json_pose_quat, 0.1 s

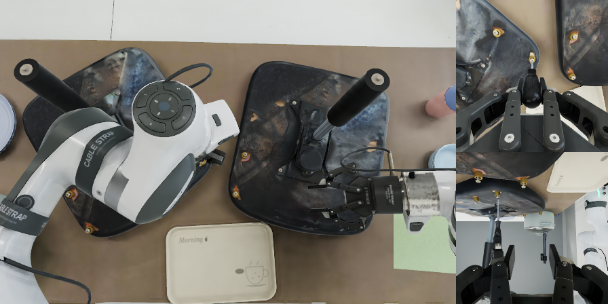R 449 -181 238, -7 91 -42, -100 -7 1, 45. L 545 78 221, -1 -1 -100, -33 -94 1, 26. Camera 450 15 874, 15 -1 -99, 1 -100 1
{"right": {"position": [0.449, -0.181, 0.238], "rotation": [0.366, -0.615, 0.575, 0.397], "gripper": 0.045}, "left": {"position": [0.545, 0.078, 0.221], "rotation": [0.004, 0.986, -0.169, -0.004], "gripper": 0.026}}

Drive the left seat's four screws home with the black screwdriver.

{"right": {"position": [0.450, -0.181, 0.238]}, "left": {"position": [0.548, 0.076, 0.219], "rotation": [-0.001, 0.963, -0.270, -0.005], "gripper": 0.000}}
